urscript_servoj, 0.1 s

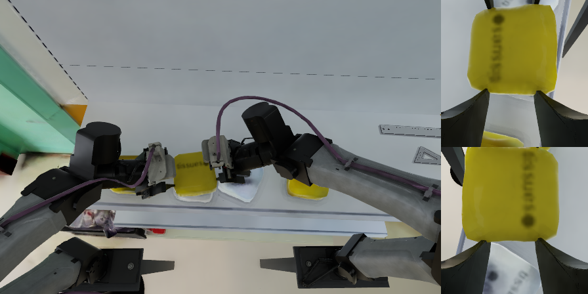R joints 42 87 52 -10 -39 -44, 219 10 118, -3 83 -56, 98 14 16, 51. L joints -24 57 33 -21 40 44, 201 118 130, 22 -81 -54, -97 -16 -17, 51. Camera 6 9 707, 42 -2 -91, -1 -100 1
servoj([0.7411, 1.5224, 0.9044, -0.1812, -0.6809, -0.7721]) # right
rq_move(107) # right
servoj([-0.4253, 0.9938, 0.5835, -0.3665, 0.7059, 0.7731]) # left
rq_move(107) # left

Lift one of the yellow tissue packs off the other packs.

servoj([0.6686, 1.5541, 1.0120, -0.2076, -0.7274, -0.7800]) # right
rq_move(109) # right
servoj([-0.3819, 1.2080, 0.7528, -0.3430, 0.7924, 0.8553]) # left
rq_move(109) # left
